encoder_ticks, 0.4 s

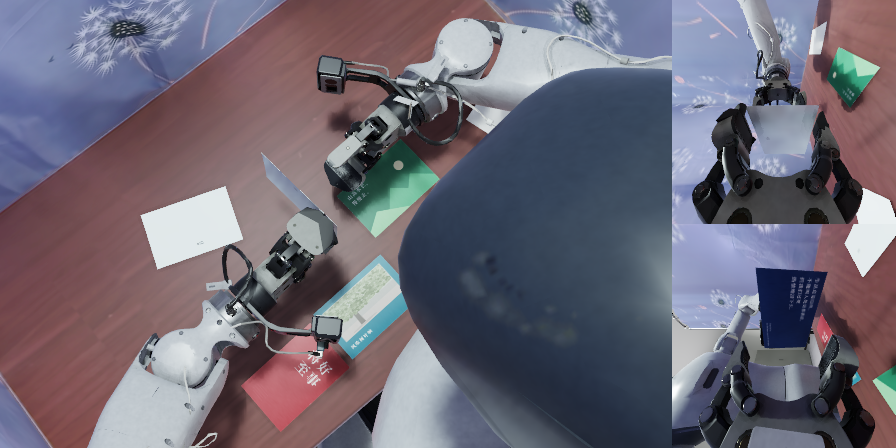R joints -60 -48 43 -80 44 -19 63, 349 -52 166, 0 100 -1, 1 -1 -100, 102. L joints 26 -42 18 -94 123 36 25, 298 7 165, 5 -100 -7, -5 7 -100, 84. Camera 171 98 1064, 13 -12 -98, -67 -74 0
1360,1506,2536,1136,2554,1834,2766,102,2343,1566,2252,976,3453,2457,2328,84

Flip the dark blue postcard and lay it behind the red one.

1361,1501,2534,1140,2561,1840,2768,102,2358,1532,2243,1036,3448,2529,2378,78
